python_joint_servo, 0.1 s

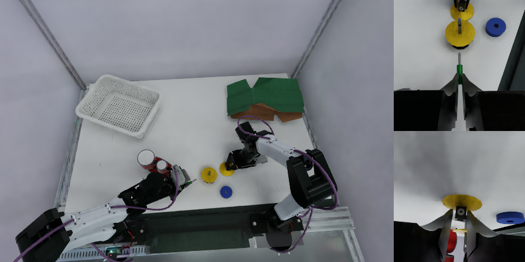R joints 19 94 51 -44 -12 98, 238 -153 22, -3 22 -98, -98 -18 -1, 27. L joints -56 61 15 22 7 4, 157 38 79, 39 -82 -42, -91 -43 0, 9. Camera -85 13 959, 48 -3 -88, -6 -100 0
right.servo_j([0.328, 1.633, 0.887, -0.770, -0.211, 1.716])
right.gripper.move(0.027)
left.servo_j([-0.985, 1.064, 0.263, 0.377, 0.129, 0.074])
left.gripper.move(0.009)

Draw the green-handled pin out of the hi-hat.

right.servo_j([0.325, 1.634, 0.876, -0.762, -0.220, 1.712])
right.gripper.move(0.032)
left.gripper.move(0.000)
